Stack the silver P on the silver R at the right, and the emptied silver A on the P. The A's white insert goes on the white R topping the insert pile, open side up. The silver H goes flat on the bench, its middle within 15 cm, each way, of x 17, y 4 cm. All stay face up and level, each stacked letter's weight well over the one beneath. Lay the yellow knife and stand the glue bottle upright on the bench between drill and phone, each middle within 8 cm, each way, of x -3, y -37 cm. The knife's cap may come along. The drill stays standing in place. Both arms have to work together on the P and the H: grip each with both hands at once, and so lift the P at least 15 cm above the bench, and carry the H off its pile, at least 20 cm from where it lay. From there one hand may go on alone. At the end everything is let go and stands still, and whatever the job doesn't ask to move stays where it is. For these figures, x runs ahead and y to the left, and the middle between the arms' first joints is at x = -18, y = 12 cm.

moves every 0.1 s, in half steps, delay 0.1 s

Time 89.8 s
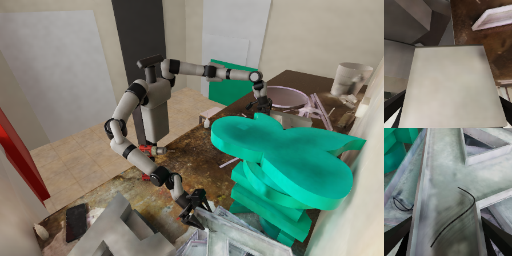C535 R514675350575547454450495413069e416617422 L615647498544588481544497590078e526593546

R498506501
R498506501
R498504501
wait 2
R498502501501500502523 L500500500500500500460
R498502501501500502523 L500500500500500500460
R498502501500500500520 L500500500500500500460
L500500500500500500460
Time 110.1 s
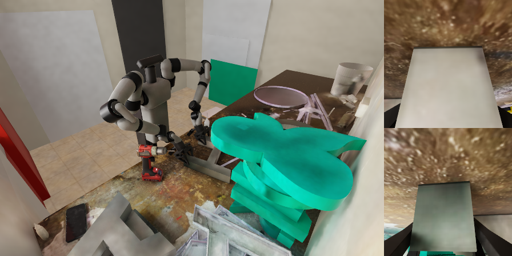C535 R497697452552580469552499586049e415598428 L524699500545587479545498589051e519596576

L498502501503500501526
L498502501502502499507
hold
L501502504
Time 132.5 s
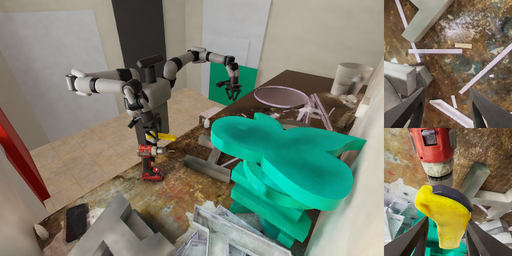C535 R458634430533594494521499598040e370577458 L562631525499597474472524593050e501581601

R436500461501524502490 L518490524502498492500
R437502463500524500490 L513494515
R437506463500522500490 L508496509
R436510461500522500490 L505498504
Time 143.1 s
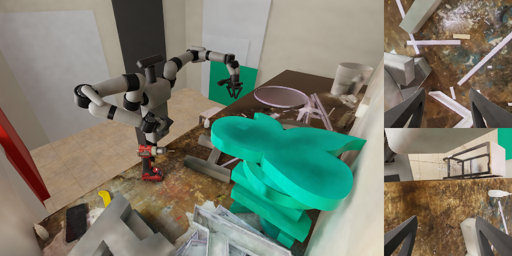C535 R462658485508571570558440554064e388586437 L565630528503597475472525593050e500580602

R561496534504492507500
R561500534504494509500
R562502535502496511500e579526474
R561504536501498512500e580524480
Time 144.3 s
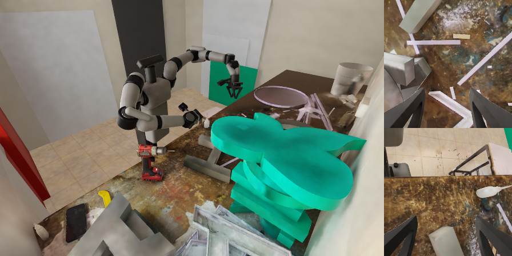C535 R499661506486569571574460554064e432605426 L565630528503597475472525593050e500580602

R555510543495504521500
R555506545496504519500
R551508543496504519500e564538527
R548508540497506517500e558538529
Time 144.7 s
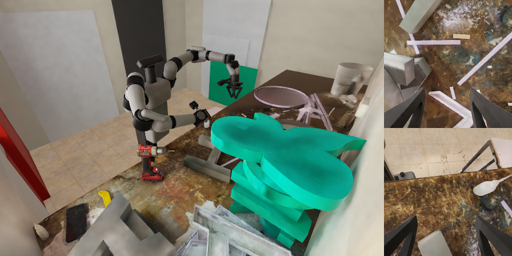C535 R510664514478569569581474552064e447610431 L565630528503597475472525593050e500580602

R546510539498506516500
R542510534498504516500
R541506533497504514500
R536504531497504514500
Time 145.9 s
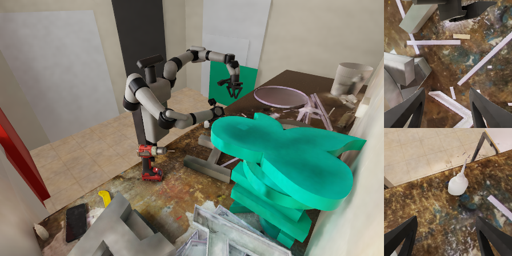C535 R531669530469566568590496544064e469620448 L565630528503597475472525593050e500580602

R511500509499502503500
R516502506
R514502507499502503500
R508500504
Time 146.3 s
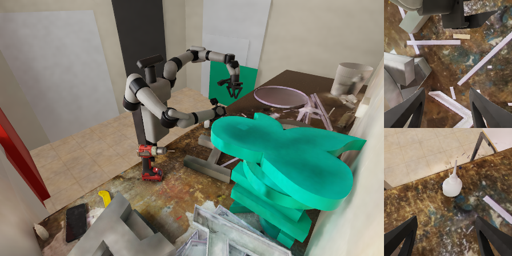C535 R534669532469566569591498542064e472620451 L565630528503597475472525593050e500580602

R508500504
R511502502499502503500
R511502505
R509502506
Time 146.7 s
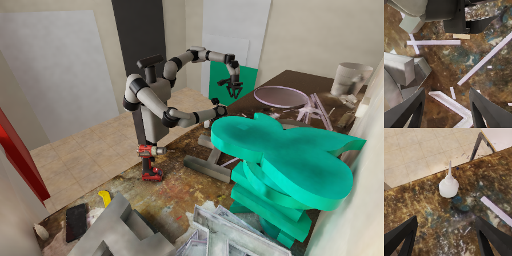C535 R535669533469565569591499542064e473620453 L565630528503597475472525593050e500580602

R507500503
hold
hold
hold
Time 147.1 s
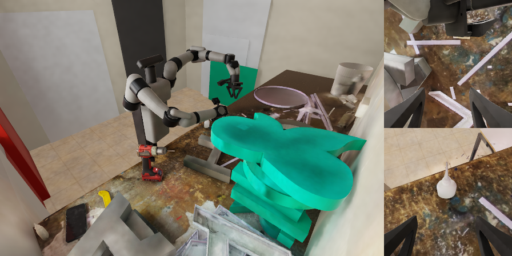C535 R536669534469565569591499542064e474621455 L565630528503597475472525593050e500580602

R504504509498490501500
R506508523498478501500
R495518539501480502500
R485528546503486501500
R480538538500492500500
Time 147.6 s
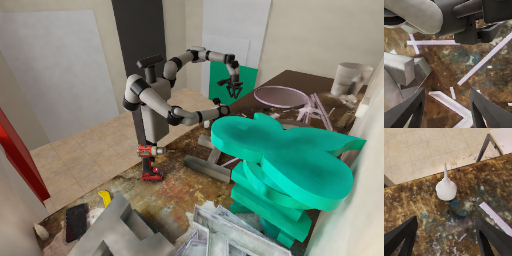C535 R537672539461565565586501551064e477623461 L565630528503597475472525593050e500580602

R480540531e504506514
R483534528e502504511
R486530526
R491524526
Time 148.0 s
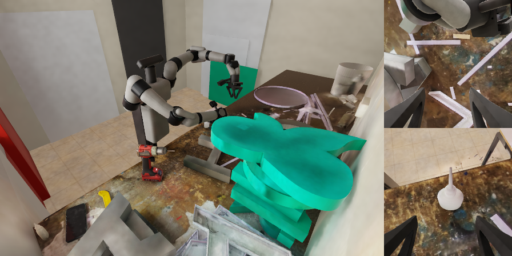C535 R532680544459566563585502553064e478625464 L565630528503597475472525593050e500580602

R485530524
R488528522
R490526521
R492522520
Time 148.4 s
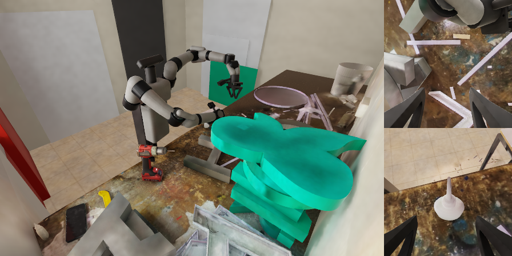C535 R529685549459566563584502554064e478628465 L565630528503597475472525593050e500580602

R491520518
R496514512
R497512509
R497512509
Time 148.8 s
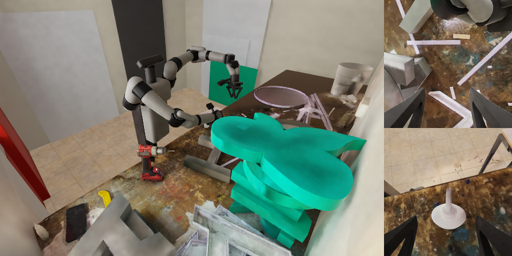C535 R528688551459565563584501554064e478630467 L565630528503597475472525593050e500580602

R495514511
R497510507
R499508506
R498510508
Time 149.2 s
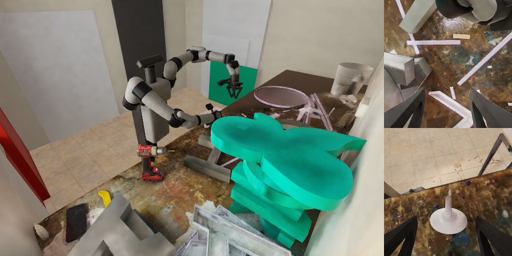C535 R527690553459565563584501554064e478631467 L565630528503597475472525593050e500580602

R497512509
R496510508
R499506506
R501504502
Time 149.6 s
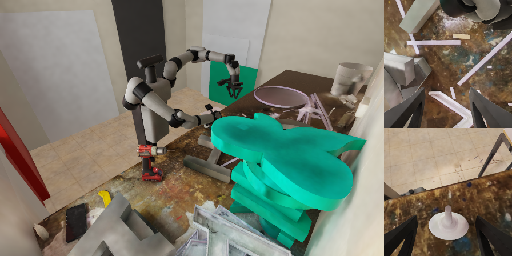C535 R526691554459565563584501554064e478631468 L565630528503597475472525593050e500580602

hold
hold
hold
hold
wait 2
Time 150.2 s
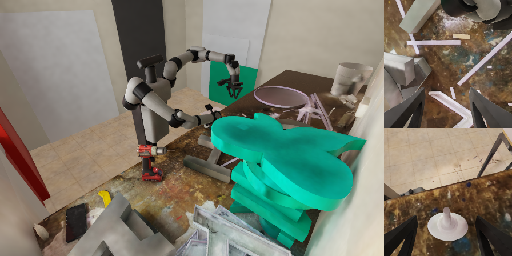C535 R526692554459566564585501553064e478631468 L565630528503597475472525593050e500580602

hold
R500500500500500500495
R500500500500500500495
R500500500500500500495
R500500500500500500495
R500500500500500500495
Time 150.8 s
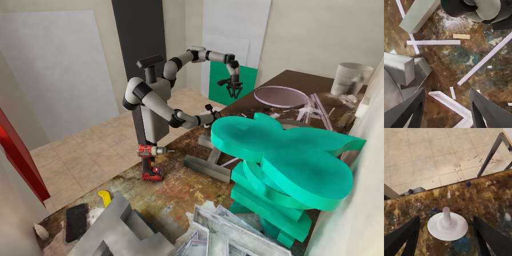C535 R526692554459566564585501553057e478631468 L565630528503597475472525593050e500580602

R500500500500500500495
R500500500500500500495
R500500500500500500495
R500500500500500500495
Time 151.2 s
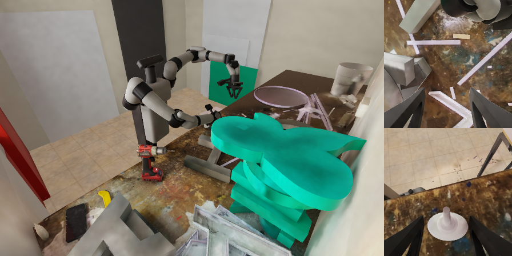C535 R526692554459566564585501553049e478631468 L565630528503597475472525593050e500580602

R500500500500500500495
R500500500500500500495
R500500500500500500495
R500500500500500500495
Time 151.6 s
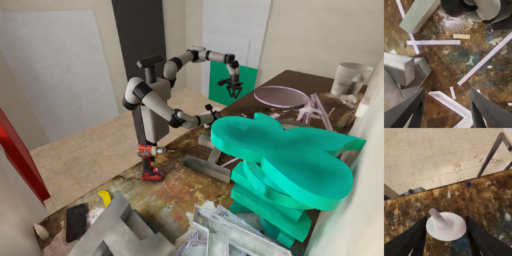C535 R526692554459566564585501553041e478631468 L565630528503597475472525593050e500580602

R500500500500500500495
R500500500500500500495
R500500500500500500495
R500500500500500500495
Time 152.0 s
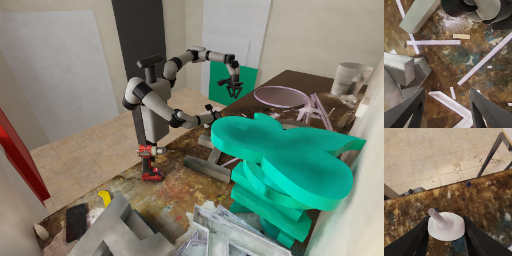C535 R526692554459566564585501553036e478631468 L565630528503597475472525593050e500580602

R500500500500500500495
R500500500500500500495
R500500500500500500508
hold
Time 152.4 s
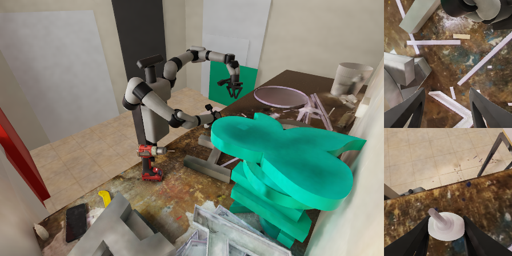C535 R526692554459566564585501553036e478631468 L565630528503597475472525593050e500580602

R500482500
R500464500
R496446493
R496434486
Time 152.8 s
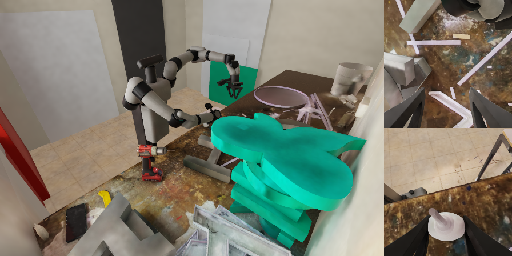C535 R525688555459566563585501553036e478630467 L565630528503597475472525593050e500580602

R493448478500502500500
R490464475
R494482480
R501490490
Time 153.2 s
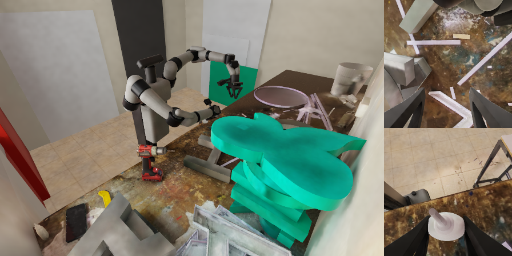C535 R523680552459566563585501553036e477625462 L565630528503597475472525593050e500580602

R500492500
R501492502
R501492502
R501494502
R500494500
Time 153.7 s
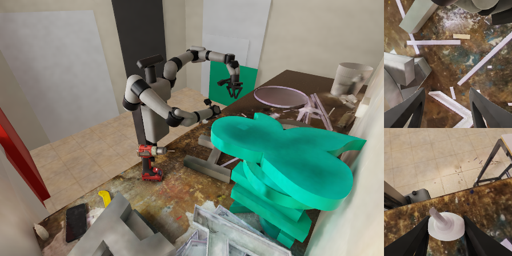C535 R523679551459566564585501553036e477625461 L565630528503597475472525593050e500580602

hold
hold
hold
hold
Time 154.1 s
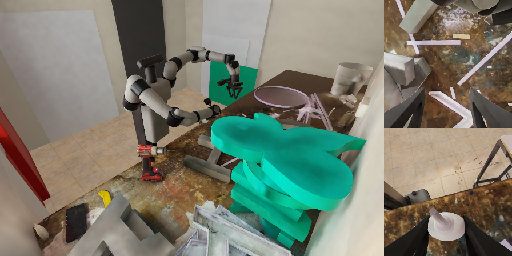C535 R523679551459566564585501553036e476624460 L565630528503597475472525593050e500580602

R488484479500502500500
R475468459502504499500
R469468444502506499500
R469476436497508499500
R468480437497506499500
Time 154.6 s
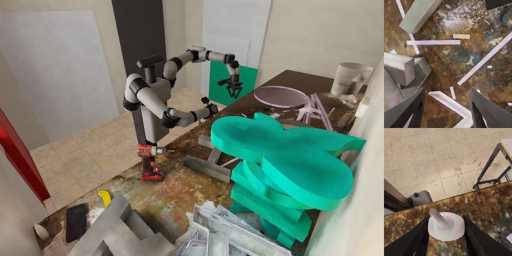C535 R518673544461565566586500551036e471621451 L565630528503597475472525593050e500580602

R466480439500506500500e450484444
R464482440500506500500e444488446
R465484437500508500500
R461486439500506500500
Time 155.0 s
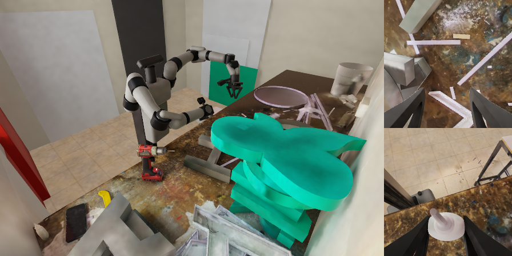C535 R511668532464565567588500548036e461616440 L565630528503597475472525593050e500580602

R463484438500508500500
R460482440500508500500
R460484440499508498500
R458484441499508498500e427482467
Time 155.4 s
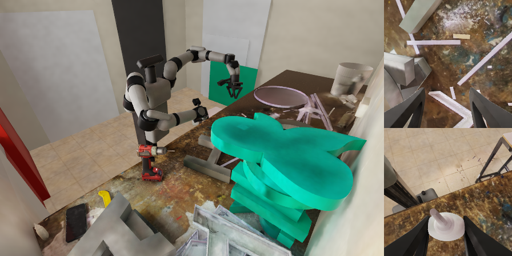C535 R503664520468565569590500543036e448611432 L565630528503597475472525593050e500580602

R457486442502508499500e425484471
R457484442502508499500
R455488441500510500500
R452486446500510500500
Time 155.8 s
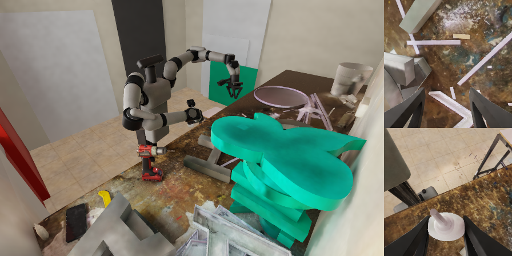C535 R495660509473565571593498537036e433605427 L565630528503597475472525593050e500580602

R452484446500510500500
R452486446500510500500e415470499
R452486446500512500500e414468505
R448484448500512500500
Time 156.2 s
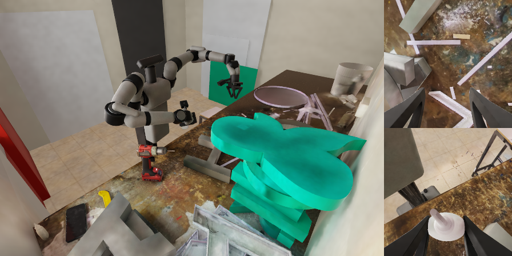C535 R486657499480566573595497530036e417598426 L565630528503597475472525593050e500580602

R445486448498514501500
R443486451498514501500
R445484450499514498500
R443486451500516500500
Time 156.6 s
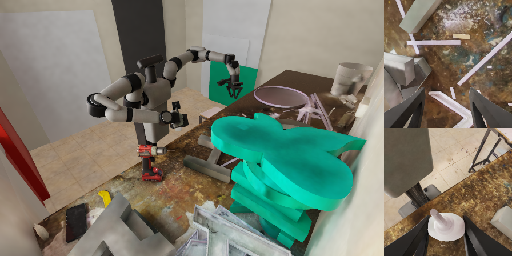C535 R476653489488566574598496520036e399590431 L565630528503597475472525593050e500580602

R440486454500516500500
R439486456500518500500
R440486458498518501500
R439490459498520501500
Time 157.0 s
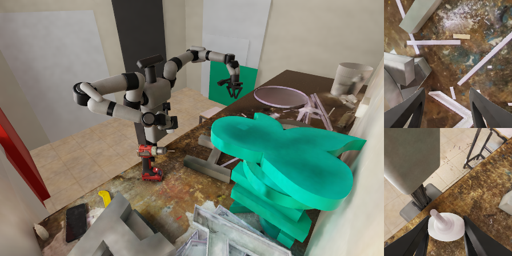C535 R465650479498566575600495507036e384582441 L565630528503597475472525593050e500580602

R438490462499520498500
R435492464499520498500
R435492464498520501500
R434496463498522501500
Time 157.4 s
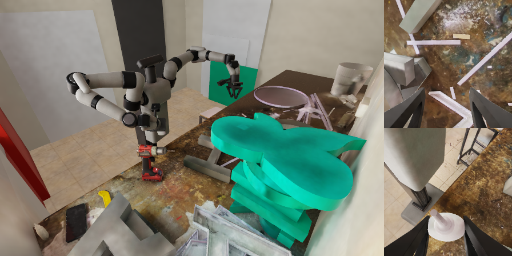C535 R453648472509567574600494494036e372577456 L565630528503597475472525593050e500580602

R432498464500524500500e457500579
R432500466500524500500e463502578
R435500464497524499500
R434502467498524501500
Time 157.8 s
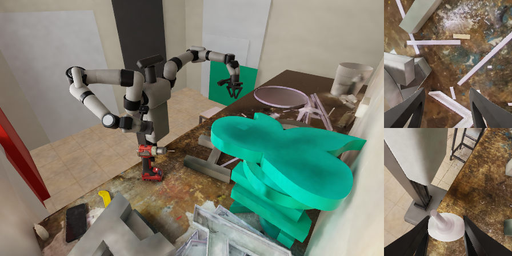C535 R440648465521567571597494477036e364576472 L565630528503597475472525593050e500580602

R431508469501524502500
R434510467501524502500
R436514466501524502500e513476523
R438518465501524502500e521472505
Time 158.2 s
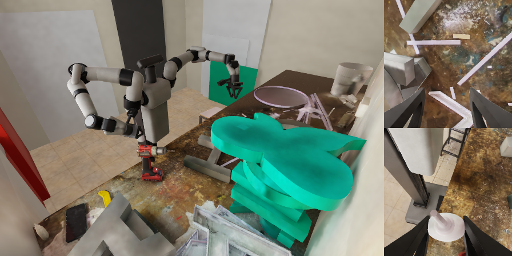C535 R427649458533567566592493461036e362575481 L565630528503597475472525593050e500580602

R441524463503526505500
R448526458502524503500
R452530457503522501500
R462534454503520501500e518496454
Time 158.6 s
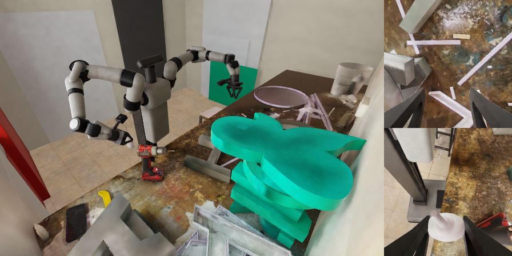C535 R416653449543568559583495445036e364572481 L565630528503597475472525593050e500580602

R469536451504518502500e520498443
R477540448505516504500
R481542447504516502500
R488544453504512502500
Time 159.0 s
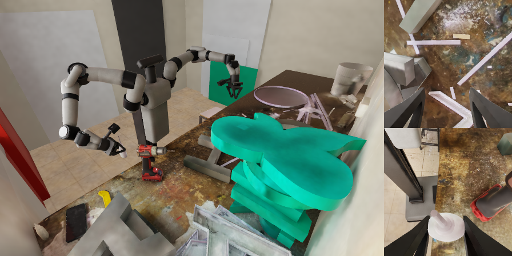C535 R410660437551568553575496434036e367573471 L565630528503597475472525593050e500580602

R490544453504510502500
R496542455503508501500
R498542461504508499500
R499540467504506499500
